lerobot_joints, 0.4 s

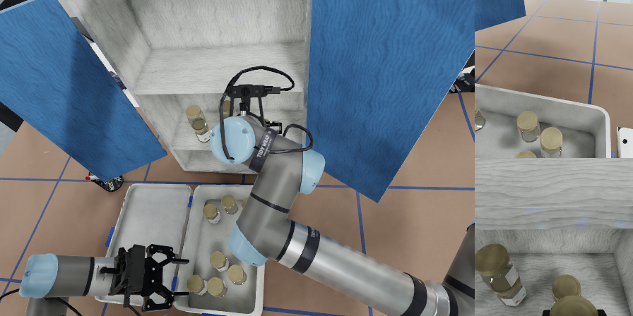R joints 37 -45 105 -94 76 65, 615 -99 325, 67 -1 -74, -2 -100 0, 47. L joints -12 -101 -120 -140 -92 -8, 238 66 217, 14 -69 -71, -98 -20 0, 71. Camera 149 -198 923, 51 20 -84, 10 -98 -18
{"right_j1.pos": 37.2, "right_j2.pos": -44.9, "right_j3.pos": 104.8, "right_j4.pos": -93.6, "right_j5.pos": 75.5, "right_j6.pos": 64.7, "right_grip.pos": 54, "left_j1.pos": -11.8, "left_j2.pos": -100.6, "left_j3.pos": -120.3, "left_j4.pos": -139.7, "left_j5.pos": -91.9, "left_j6.pos": -8.0, "left_grip.pos": 81}

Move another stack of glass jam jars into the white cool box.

{"right_j1.pos": 29.3, "right_j2.pos": -65.7, "right_j3.pos": 117.7, "right_j4.pos": -75.0, "right_j5.pos": 76.3, "right_j6.pos": 50.6, "right_grip.pos": 8, "left_j1.pos": -16.6, "left_j2.pos": -115.4, "left_j3.pos": -114.2, "left_j4.pos": -126.4, "left_j5.pos": -78.9, "left_j6.pos": -26.0, "left_grip.pos": 82}
